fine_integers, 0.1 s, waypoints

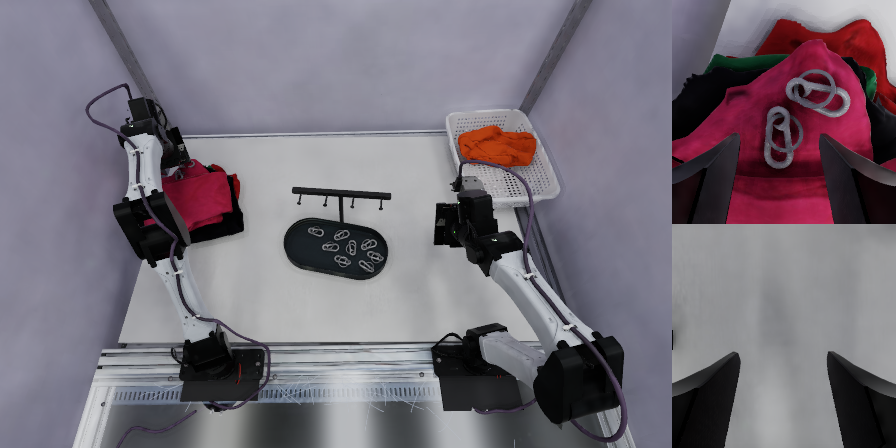R 286 -264 144, 73 -1 -69, 0 -100 1, 60. L 516 480 145, 50 22 -83, 41 -91 0, 55. Camera -177 13 955, 52 1 -86, -1 -100 -2
28594,-26430,14388,28761,76,12375,5956,51580,48024,14475,-28368,-6027,-8543,5536

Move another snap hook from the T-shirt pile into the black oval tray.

28491,-26382,14351,28813,193,12403,6032,51790,48108,12927,-28381,-6158,-8357,5578
